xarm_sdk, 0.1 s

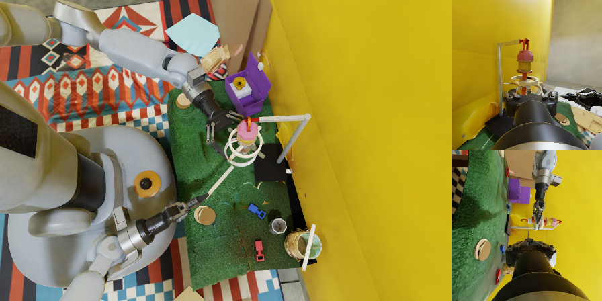R 392 -113 138, 95 32 1, -2 3 100, 1. L 509 -14 182, 39 -91 -11, -91 -40 5, 89. Camera 422 -247 848, 7 34 -94, 98 -19 0
right.set_servo_cartesian([392.0, -113.1, 138.5, 89.3, 2.2, 108.7])
right.set_gripper_position(8)
left.set_servo_cartesian([509.2, -14.1, 182.5, 153.3, -83.2, -39.8])
left.set_gripper_position(746)

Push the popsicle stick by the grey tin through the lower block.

right.set_servo_cartesian([401.4, -96.1, 141.6, 88.9, -0.4, 107.1])
right.set_gripper_position(0)
left.set_gripper_position(658)
